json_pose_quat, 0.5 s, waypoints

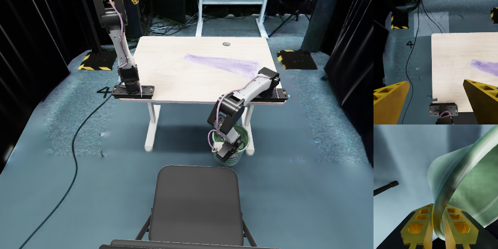R -93 -189 302, 34 -6 -94, 94 -7 34, 13. L 282 357 954, 47 -1 -88, 1 -100 1, 94. Camera -835 -10 1383, 66 5 -75, 6 -100 -2
{"right": {"position": [-0.093, -0.189, 0.302], "rotation": [0.138, 0.725, 0.666, 0.105], "gripper": 0.013}, "left": {"position": [0.282, 0.357, 0.954], "rotation": [0.007, 0.970, 0.004, 0.243], "gripper": 0.094}}

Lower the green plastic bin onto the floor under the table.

{"right": {"position": [-0.053, -0.182, 0.233], "rotation": [0.149, 0.738, 0.652, 0.093], "gripper": 0.000}}
